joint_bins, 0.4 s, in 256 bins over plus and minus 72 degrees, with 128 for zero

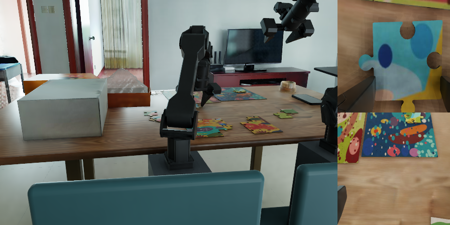R joints 1 70 74 -45 0 1, 352 -225 285, 75 2 -66, 1 -100 -2, 85. L joints -24 141 119 -55 -8 -31, 489 39 15, 25 4 -97, 14 -99 -1, 45. Camera -637 382 333, 94 -19 -29, -19 -98 0

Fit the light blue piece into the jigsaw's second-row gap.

128 128 128 128 128 128 252 127 124 131 121 128 126 123
